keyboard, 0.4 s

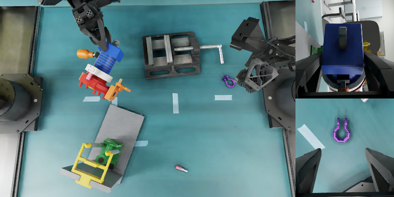R 274 570 212, -14 98 13, 59 -2 80, 55. L -124 511 259, 51 9 -86, -8 -99 -15, 46. Camera 673, -2 97 23, 100 2 0

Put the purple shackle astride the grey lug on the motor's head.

R> d3 f17 s4 k2 e2 l1 L> x13
